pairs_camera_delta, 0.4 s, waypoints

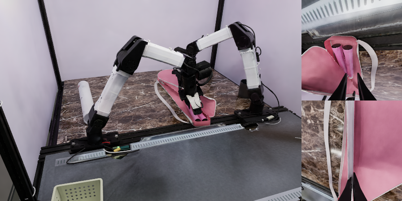R 171 -72 1266, -25 86 45, 87 -1 49, 1. L 197 26 1058, 19 73 66, -97 24 0, 23. Camera 618, 0 -87 -49

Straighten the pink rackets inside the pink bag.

R: position x=+0 y=+0 z=+0 rotation rx=-0.1 ry=-0.1 rz=+0.5 grip=-1 | L: position x=-8 y=-7 z=-10 rotation rx=-0.6 ry=-0.3 rz=+0.3 grip=+1
